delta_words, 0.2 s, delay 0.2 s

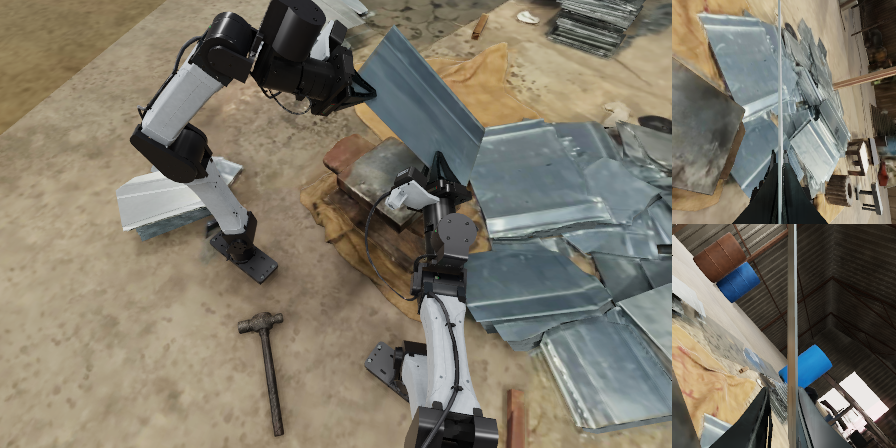R 187 504 492, 1 -28 96, 54 -81 -24, 16. L 56 392 543, 83 46 31, 54 -80 -27, 2. Camera 886, 0 82 57, 100 0 0

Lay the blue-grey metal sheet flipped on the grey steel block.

R up 12 near 5 tipaway 3 tipright 2 close 16 L right 2 down 4 near 1 tipaway 0 close 2
